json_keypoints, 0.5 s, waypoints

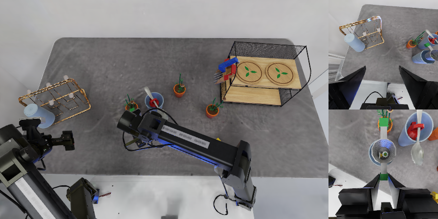R 212 79 146, 21 12 -97, 50 -87 0, 20. L 178 371 247, 57 6 -82, 10 -99 0, 90. Camera -7 2 887, 41 1 -91, 1 -100 -1
{"right": {"points": [186.5, 65.1, 263.0, 201.6, 96.5, 146.5, 221.5, 62.0, 146.5]}, "left": {"points": [109.7, 364.3, 345.4, 183.2, 316.8, 246.6, 172.3, 425.9, 246.9]}}

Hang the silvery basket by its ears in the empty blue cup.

{"right": {"points": [185.4, 65.2, 243.7, 204.0, 89.5, 127.2, 214.3, 72.3, 127.0]}, "left": {"points": [109.7, 364.4, 345.4, 183.2, 316.6, 246.6, 172.2, 426.4, 246.9]}}
